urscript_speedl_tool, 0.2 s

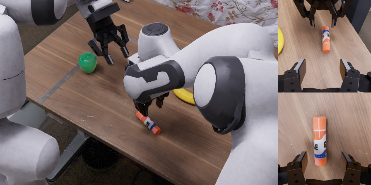R 38 964 746, 0 100 -1, 79 0 61, 50. L -73 872 887, 43 71 -56, -79 0 -62, 50. Camera 1059, 0 77 64, 100 0 0

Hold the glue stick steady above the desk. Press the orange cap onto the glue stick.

halt
